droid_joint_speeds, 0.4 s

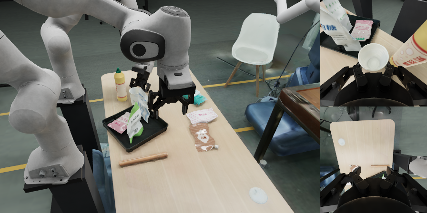R joints -5 -22 -8 -144 -4 122 35, 403 -351 418, 0 0 -100, -100 2 0, 85. L joints 15 41 -2 -125 -24 129 125, 371 271 63, -45 -46 -77, -70 71 -1, 66. Camera 232 -887 909, 19 75 -63, 97 -25 0

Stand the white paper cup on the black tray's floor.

[0.00, 0.00, 0.00, 0.00, 0.00, 0.00, 0.00, 0.00, 0.00, -0.47, 0.02, -0.19, 0.07, -0.27, -0.11, 0.22]
